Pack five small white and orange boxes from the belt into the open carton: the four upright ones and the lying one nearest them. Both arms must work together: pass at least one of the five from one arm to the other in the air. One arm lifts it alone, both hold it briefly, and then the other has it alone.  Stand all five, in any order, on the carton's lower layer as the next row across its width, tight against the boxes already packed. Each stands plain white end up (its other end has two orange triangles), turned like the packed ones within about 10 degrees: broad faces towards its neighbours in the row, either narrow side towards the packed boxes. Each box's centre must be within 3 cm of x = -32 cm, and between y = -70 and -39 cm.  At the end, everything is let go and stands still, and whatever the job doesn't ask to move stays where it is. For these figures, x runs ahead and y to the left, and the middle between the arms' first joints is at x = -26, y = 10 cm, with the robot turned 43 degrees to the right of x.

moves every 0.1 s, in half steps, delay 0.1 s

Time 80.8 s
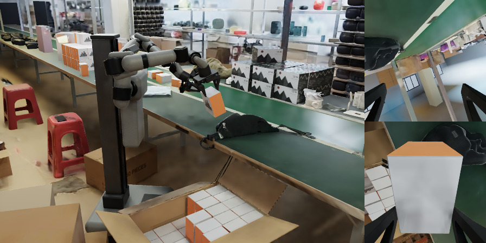C519 R534592614532593517588464530062e429555589 L531606708588546486532465588088e428550771

R472502465501516506490 L493506553496488500500
R473508469503516506490 L491510553496488502500
R468516463503520506490 L489512565496486502500
R463520452501524508490 L486516580494482503500
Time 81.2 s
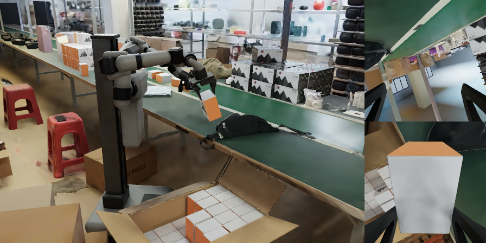C519 R528595606530594513593468518062e424555589 L529607719588546493524469592088e420555774

R474508466500518504490 L492506555496488500500
R477512470500516504490 L494506557496486500500
R472522467501520506490 L489512567494484503500
R469532457501524508490 L486516582492482505500
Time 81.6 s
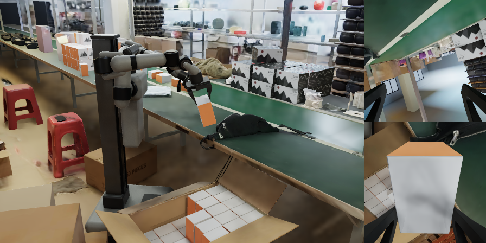C519 R523599599528596510596472505062e419555589 L527609731589547499516472595088e412562776

R479518470500516504490 L492508557494486503500
R483522472500516504490 L492508555496486500500
R481536468503520506490 L489516567496484502500
R476544460503524506490 L486518584494480503500
